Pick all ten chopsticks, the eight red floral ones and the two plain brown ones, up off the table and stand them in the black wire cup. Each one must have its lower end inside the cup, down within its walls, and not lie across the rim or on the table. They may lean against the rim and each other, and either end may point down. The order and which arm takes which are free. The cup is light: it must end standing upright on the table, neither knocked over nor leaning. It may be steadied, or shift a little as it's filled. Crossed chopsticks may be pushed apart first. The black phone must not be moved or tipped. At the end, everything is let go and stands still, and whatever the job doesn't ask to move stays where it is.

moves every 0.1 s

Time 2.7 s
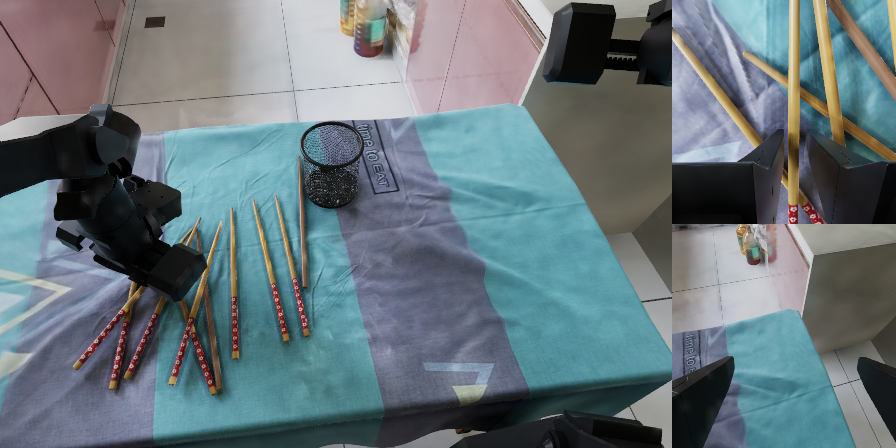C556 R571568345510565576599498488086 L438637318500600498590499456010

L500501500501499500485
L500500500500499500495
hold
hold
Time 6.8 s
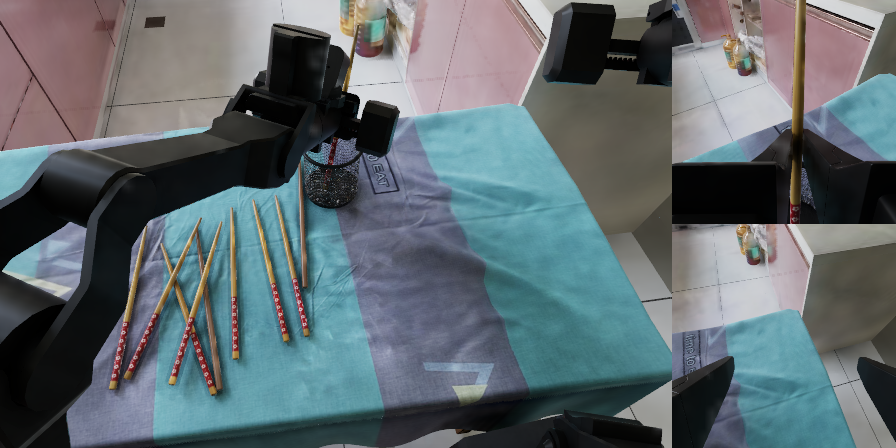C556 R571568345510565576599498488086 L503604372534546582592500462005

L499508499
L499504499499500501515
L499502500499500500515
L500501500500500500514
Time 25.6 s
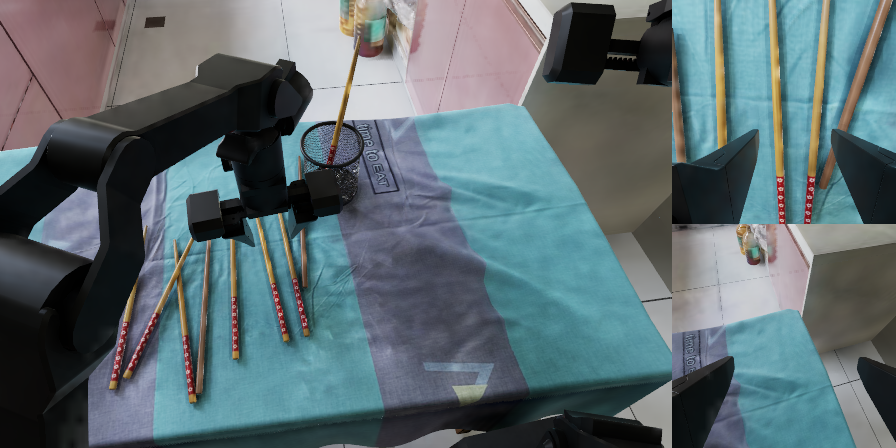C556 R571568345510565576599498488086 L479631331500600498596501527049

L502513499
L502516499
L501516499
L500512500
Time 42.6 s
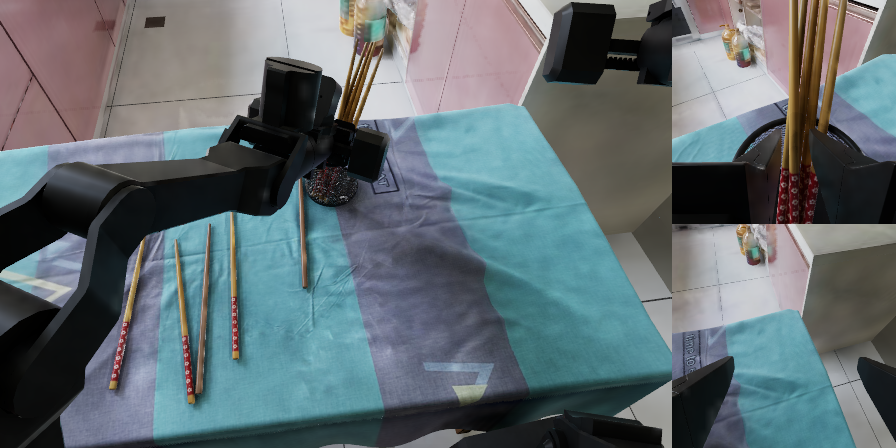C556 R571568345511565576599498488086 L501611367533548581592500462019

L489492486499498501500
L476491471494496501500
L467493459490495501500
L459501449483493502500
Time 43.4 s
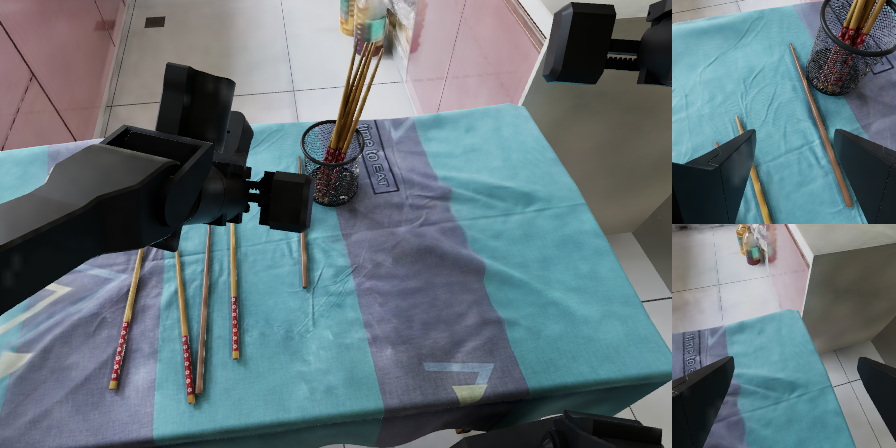C556 R571568345511565576599498488086 L472612333515580557598493484052

L459527448472486502500
L462529451471484501500
L464531454470483501500
L473531466471485501500
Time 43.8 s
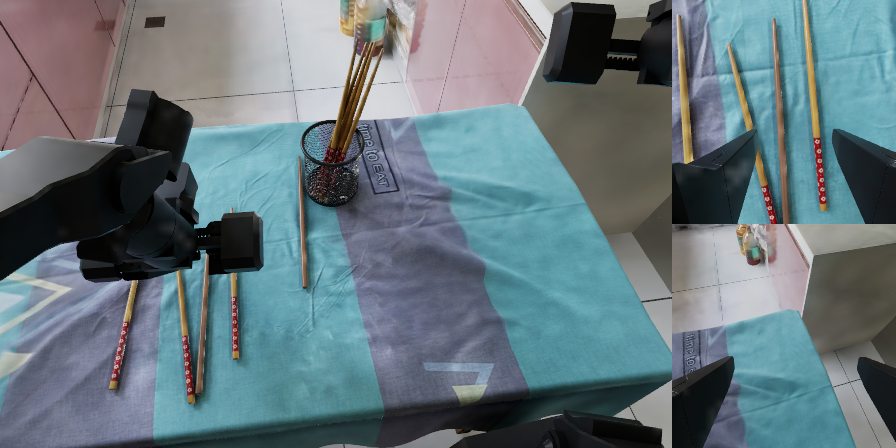C556 R571568345511565576599498488086 L457622314503597523599495509051

L481530476473487501500
L491521489481492501500
L497514496487495501500
L501506500495498501500
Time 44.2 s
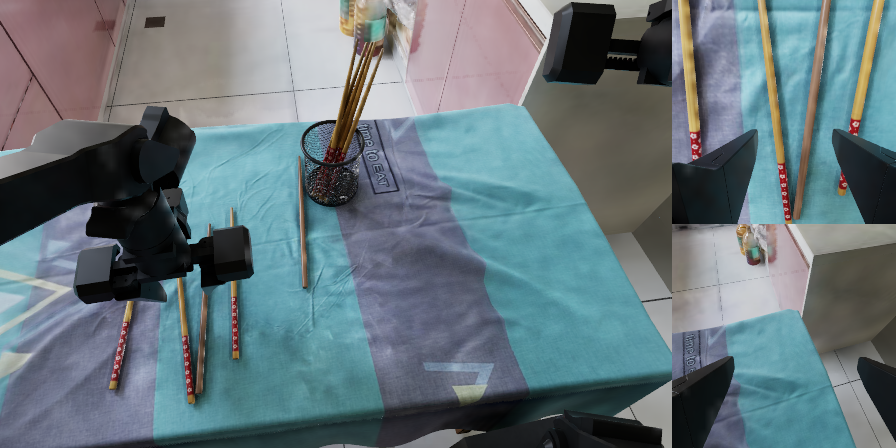C556 R571568345511565576599498488086 L454630309500600499598500520051

L500502500
hold
hold
hold
L500506501
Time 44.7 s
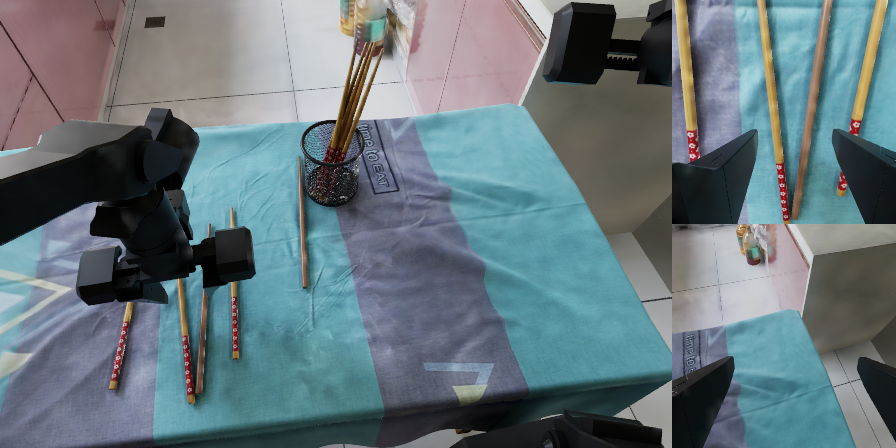C556 R571568345511565576599498488086 L454630309500600498598500520051

L499513501
L500516501
L499516500
L500511500
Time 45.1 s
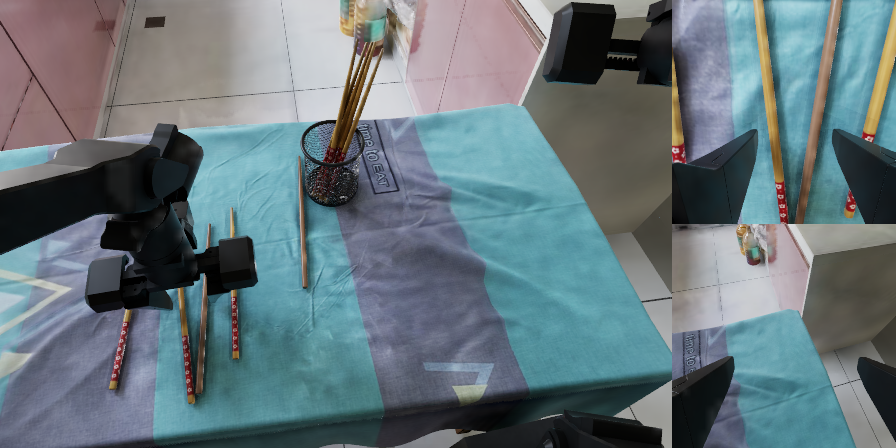C556 R571568345511565576599498488086 L454636309500600499598500521051

L500507500
L500503500
hold
L500500501500501500460
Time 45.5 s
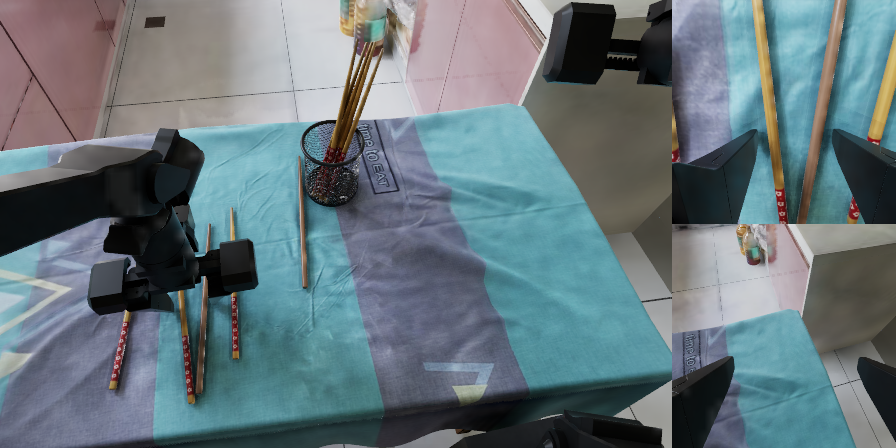C556 R571568345511565576599498488086 L454637309500600499598500521051

L500500500500501500460
L499499501500500500465
L501500500500500500487
L500500500500500500490
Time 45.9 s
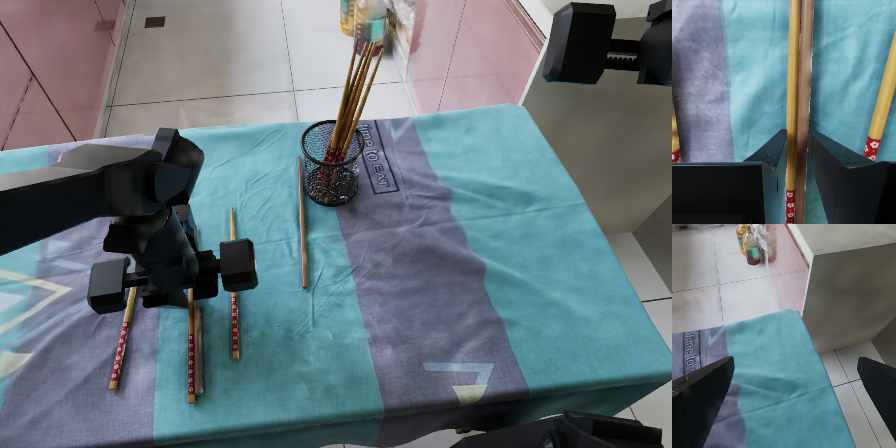C556 R571568345511565576599498488086 L454637309500600499598500520011

L500500500500500500490
L500500500500500500490
L501490501501501499490
L502480502
L511465514508505499490
L520457523514509499490
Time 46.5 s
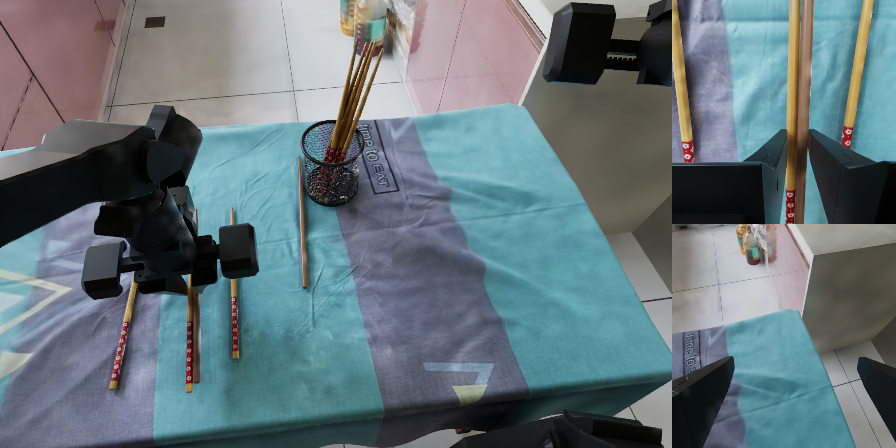C556 R571568345511565576599498488086 L456628313501600505599498516011

L527451535520512498490
L530451539522513498490
L532451542524514498490
L533452542525513497490
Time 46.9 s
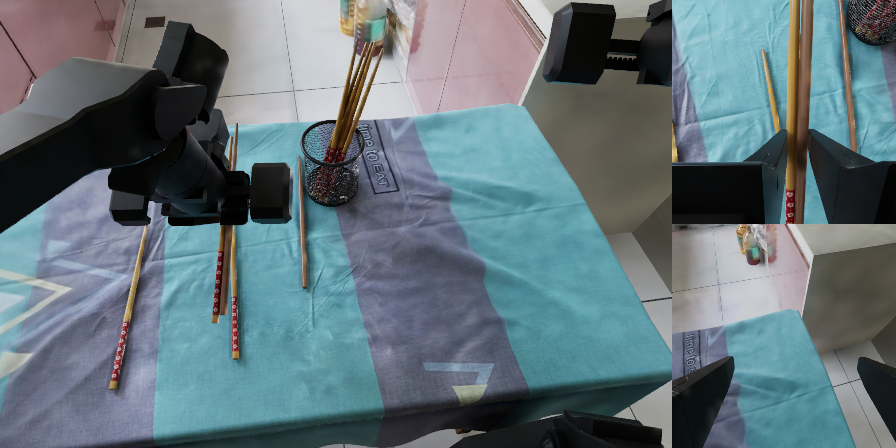C556 R571568345511565576599498488086 L469609329508594534600493496011

L534454543525512497490
L535456544525511497490
L535458546525511497490
L536460547525511497490
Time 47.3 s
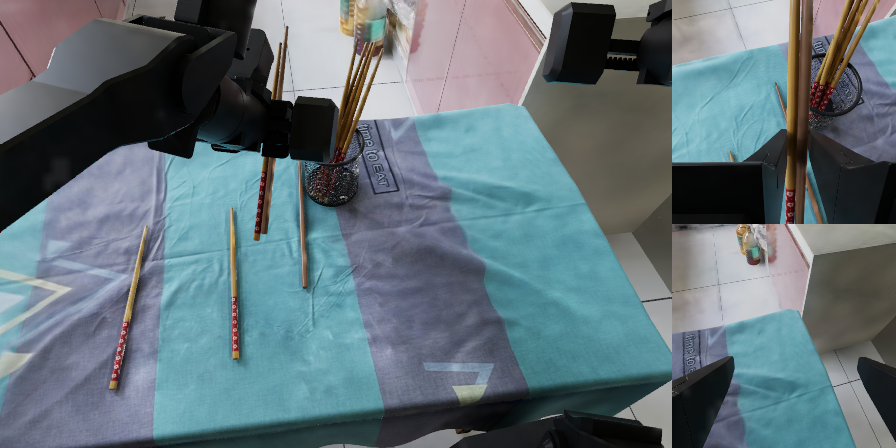C556 R571568345511565576599498488086 L483593348520576562597493478011

L536462547526509497490
L538465548526508497490
L536476545523507497490
L532484542520506498490
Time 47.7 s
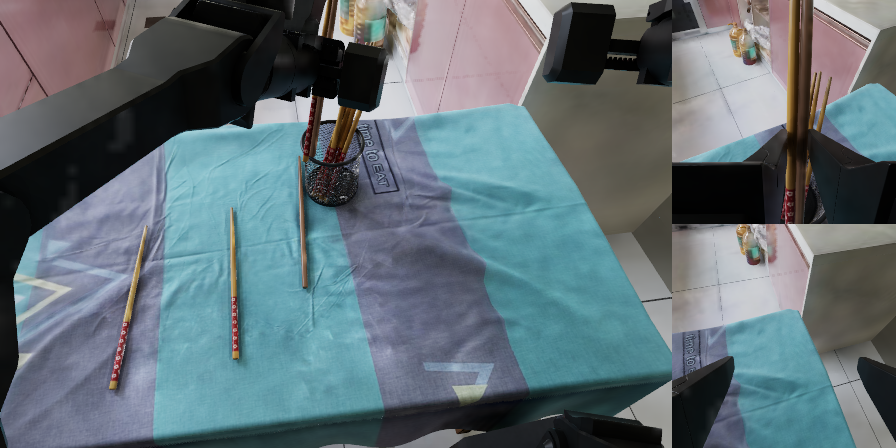C556 R571568345510565576599498488086 L498582367531551580594498465011

L523493530512504499490
L516497520506502499490
L507498509
L502500503
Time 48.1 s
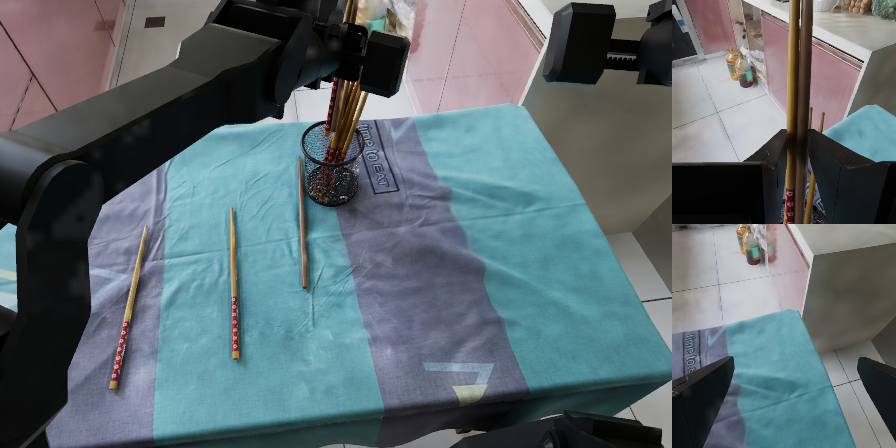C556 R571568345510565576599498488086 L503581374534543583592500462011

L501500500
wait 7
L499508499
L498516499
L498529496
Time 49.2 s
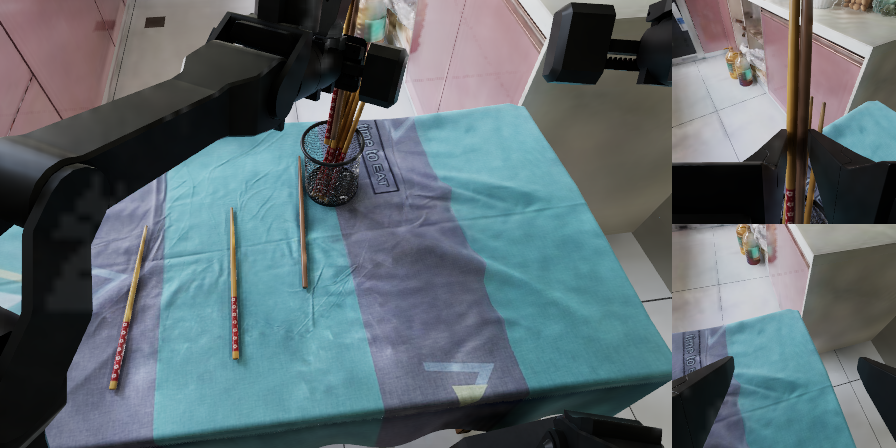C556 R571568345510565576599498488086 L503586373534543583592500462011

L498536495
L498539495
L498539495
L498529496
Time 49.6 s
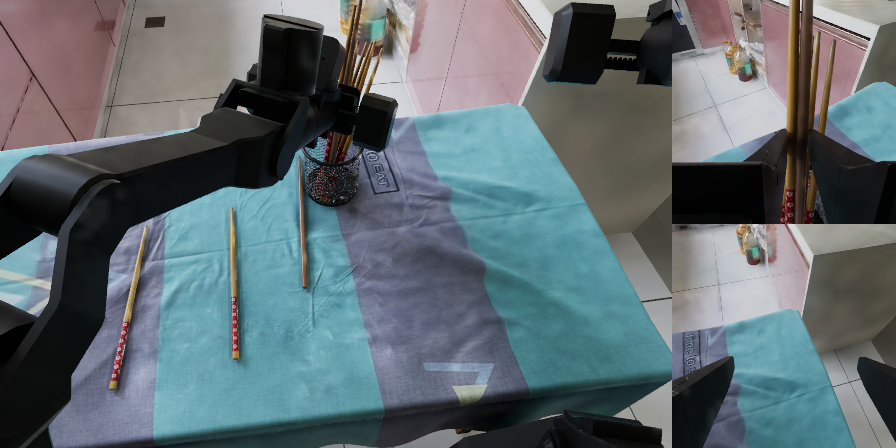C556 R571568345510565576599498488086 L502601371534543583593500462011

L498522497
L499512499
L500507499
L500503499500500501517
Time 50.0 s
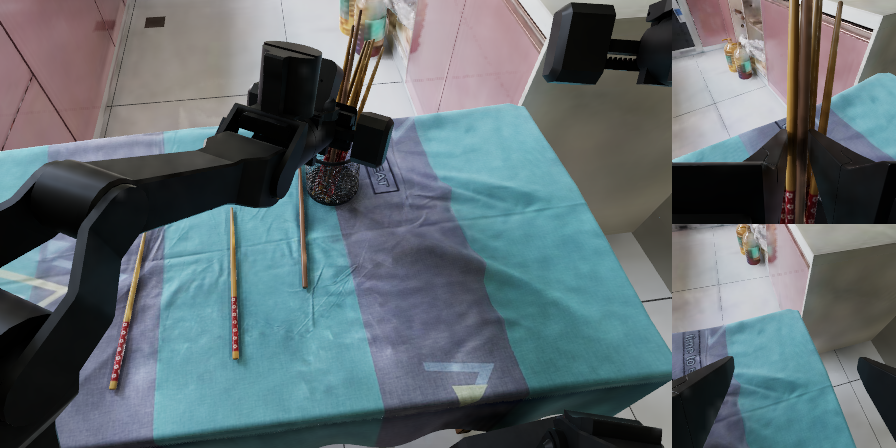C556 R571568345510565576599498488086 L502605370534543583593500462011

L501501499500500501517
L501501500500500500516
hold
hold
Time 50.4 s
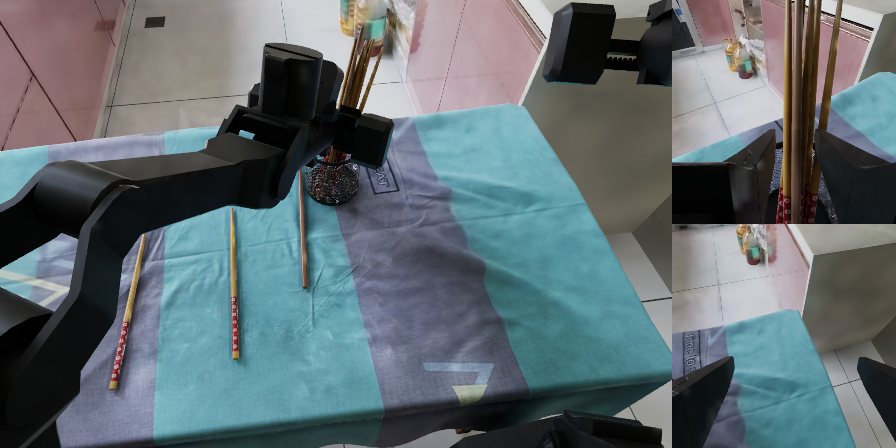C556 R571568345510565576599498488086 L502606370534543583593500462026

hold
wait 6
L494497492497499501500
L488496485493498501500
L478499472483496501500
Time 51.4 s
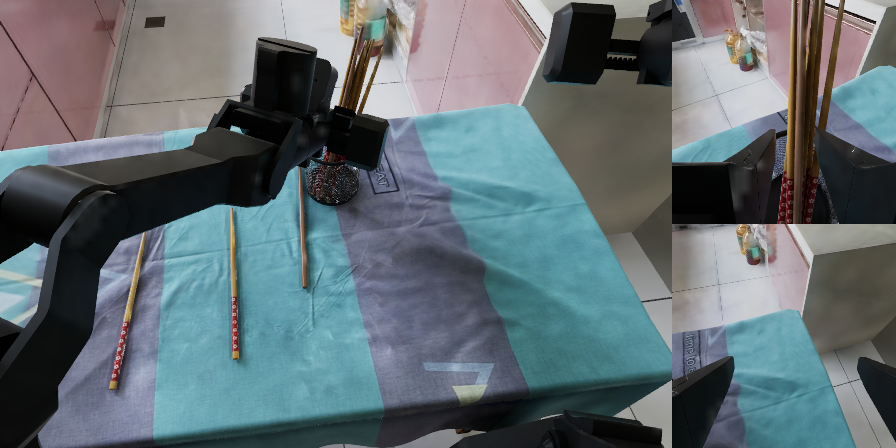C556 R571568345510565576599498488086 L498604366532550581593499464026

L470504464476493502500
L465515457471490503500
L464523455469489503500
L463528455467488503494
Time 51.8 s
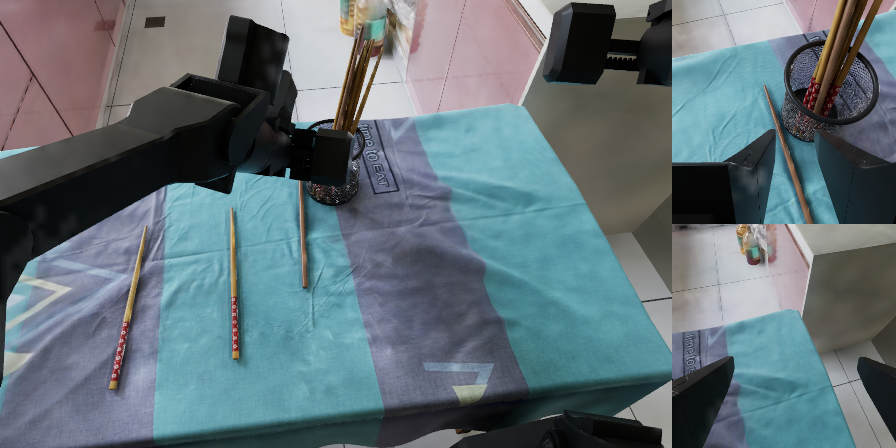C556 R571568345510565576599498488086 L484610348519579558598491480025

L463531455467487504494
L466533456468486504500
L466535457468485504500
L471534464471485504500
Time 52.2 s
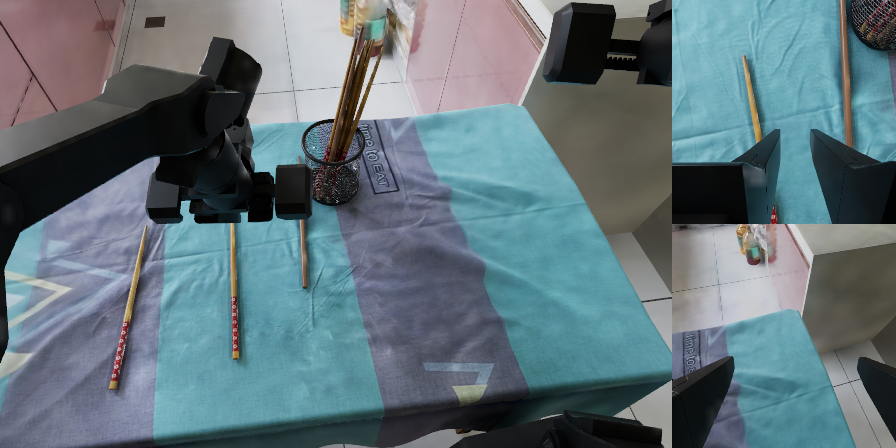C556 R571568345510565576599498488086 L470622331506598521600494503020

L475531469474487504500
L486523481482492503500
L492517490489495502500
L499508497496498501500
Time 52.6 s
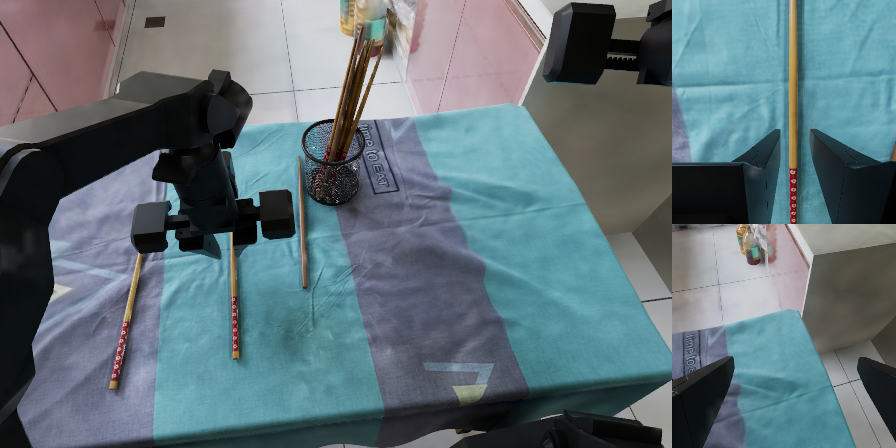C556 R571568345510565576599498488086 L465629324500600500599500514020

L500503499
hold
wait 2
L500506501
L501512500
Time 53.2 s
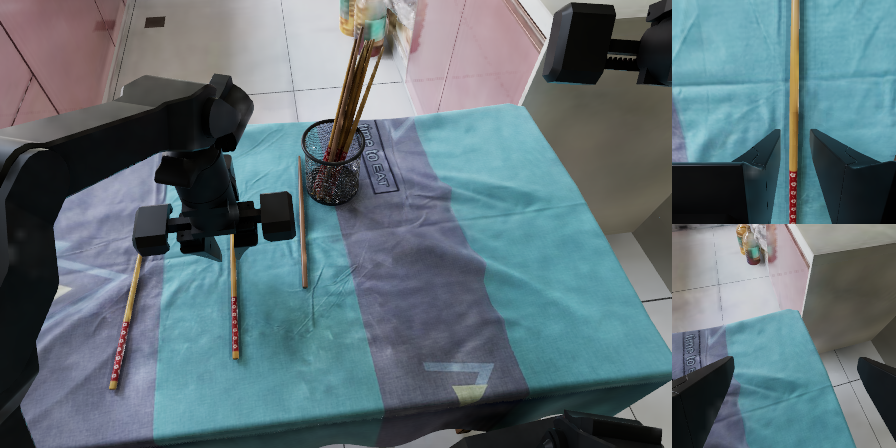C556 R571568345511565576599498488086 L465632324500600499599500515020

L501516500
L500517500
L499512500
L500507500
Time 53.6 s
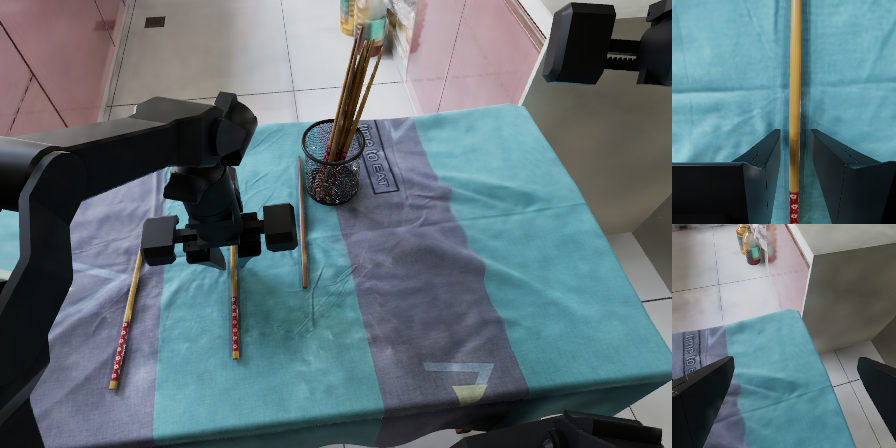C556 R571568345511565576599498488086 L465637324500600499599500515020

L500503500
hold
L500500500499499500480
L499500500499499500480
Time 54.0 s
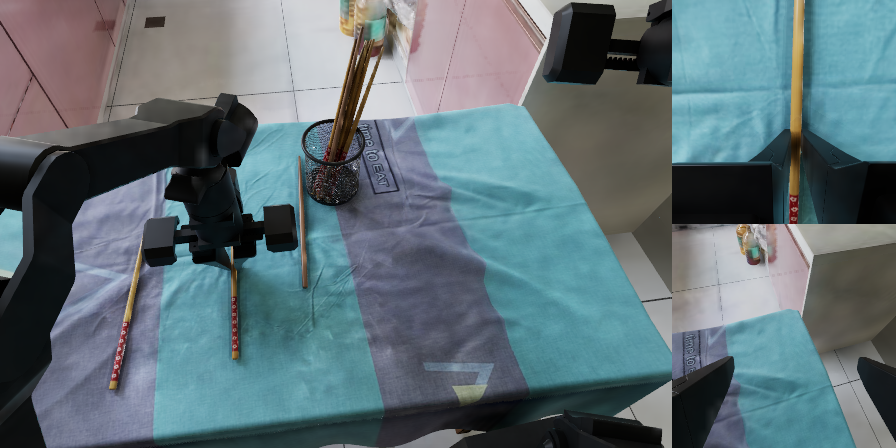C556 R571568345511565576599498488086 L465637324500600498599500516006

L499500500500500500494
hold
hold
hold
L501491501
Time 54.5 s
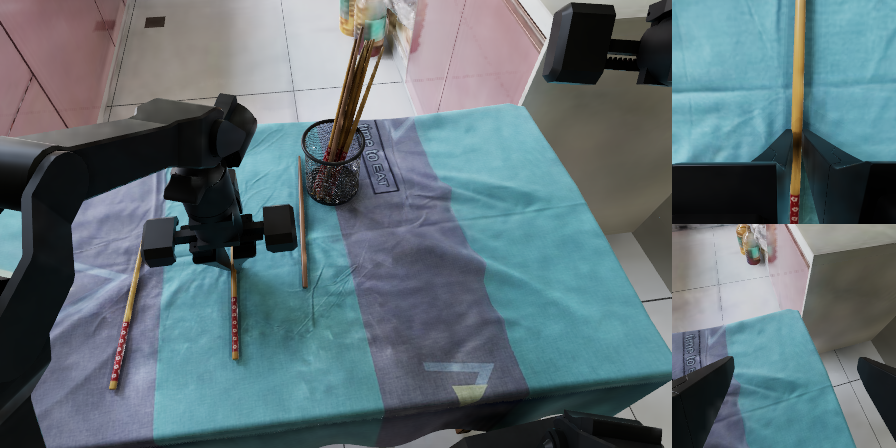C556 R571568345510565576599498488086 L465637324500600498599500516005

L501481501501500500496
L508467510508504499496
L514458517513507498496
L520451526519510496496
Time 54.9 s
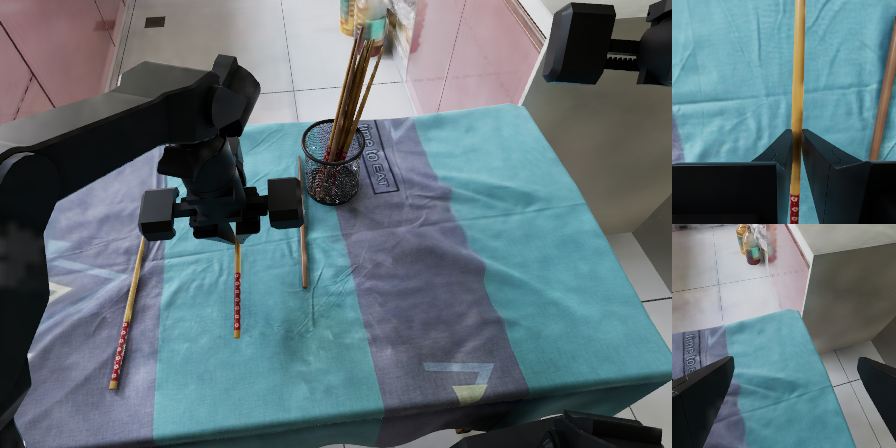C556 R571568345511565576599498488086 L469624329503599510599497509005

L521450529522511496496
L525451531524512496496
L526452532524511496496
L526454533525511497496
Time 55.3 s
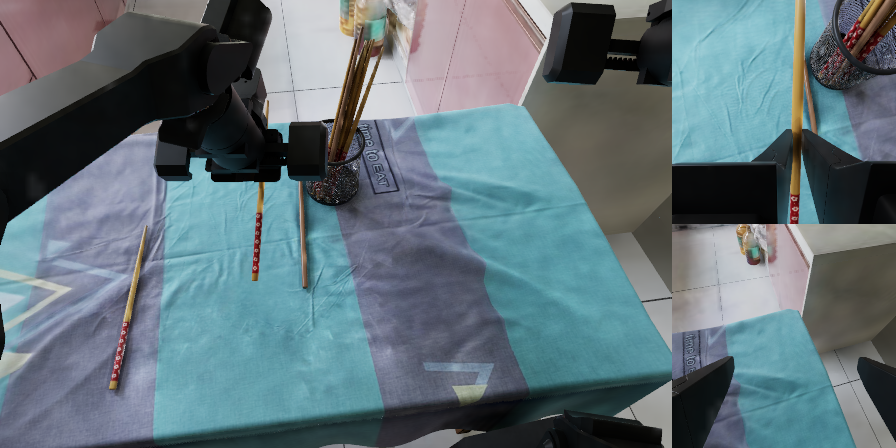C556 R571568345510565576599498488086 L478605342512591540599490492005

L526455534525511497496
L527456535526510497496
L528457536526509497496
L529460537527509497496
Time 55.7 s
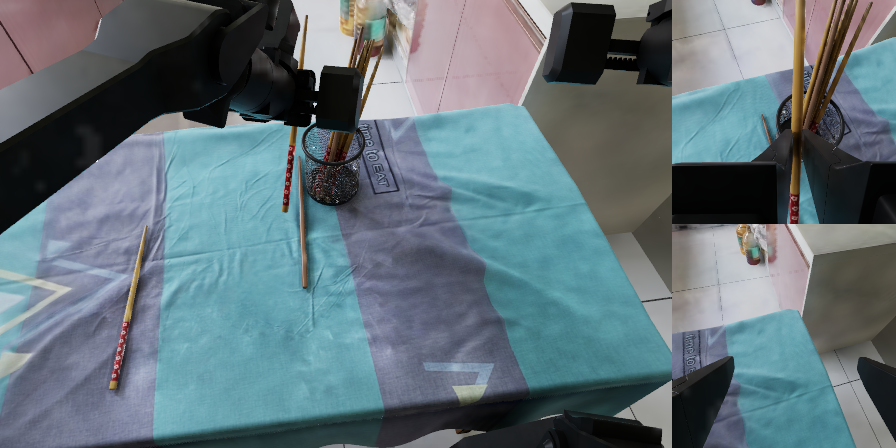C556 R571568345510565576599498488086 L490589357524570567596492474005

L529463538528509498496
L528474536525507498496
L526482534522506498496
L520491525514504499496
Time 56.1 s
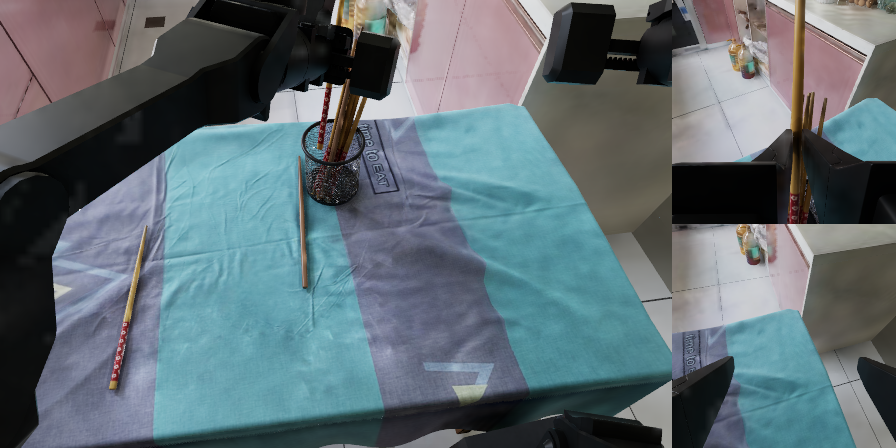C556 R571568345511565576599498488086 L501580371533545583593499463005

L514496517507502499496
L506498507
L503500502
hold
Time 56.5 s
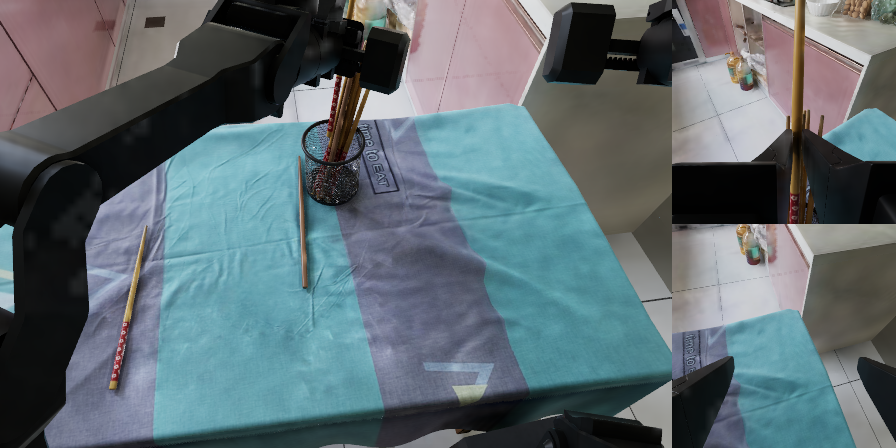C556 R571568345510565576599498488086 L503580374534542584593500462005

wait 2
L499508499
L498516499
L499529496
L498536495
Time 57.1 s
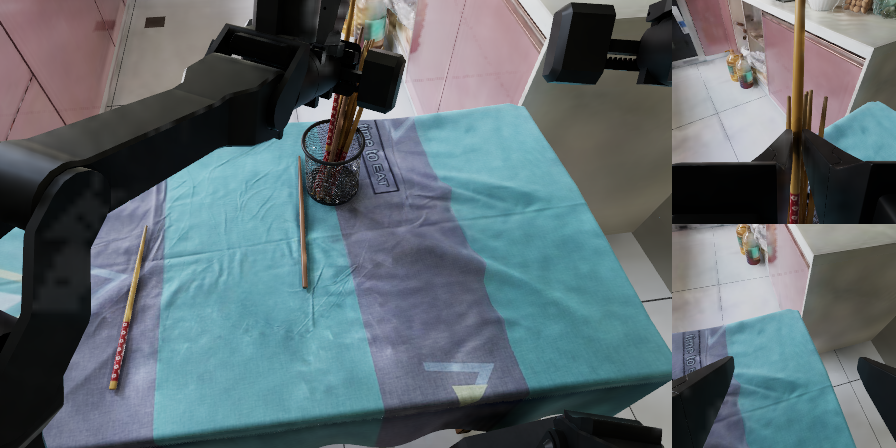C556 R571568345511565576599498488086 L503588373534542584593500462005

L498538494
L499536494
L499527496
L499522497
